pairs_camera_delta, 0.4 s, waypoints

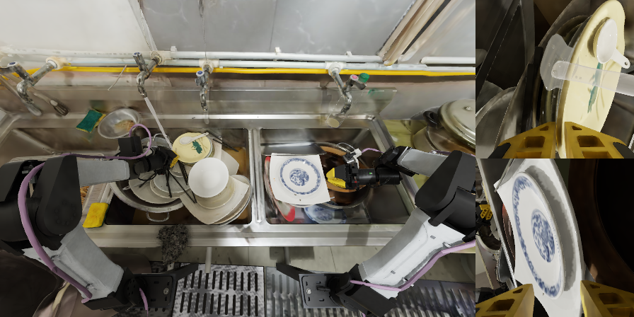R 354 72 653, -84 8 54, 50 51 70, 34. L -261 -3 722, 49 -18 85, 45 -79 -42, 6. Camera 618, 0 -47 -88

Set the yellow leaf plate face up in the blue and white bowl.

R: position x=+38 y=-9 z=-48 rotation rx=+1.0 ry=+5.5 rz=-2.5 grip=+16 | L: position x=-1 y=-2 z=+1 rotation rx=+0.1 ry=+0.3 rz=-0.4 grip=-6
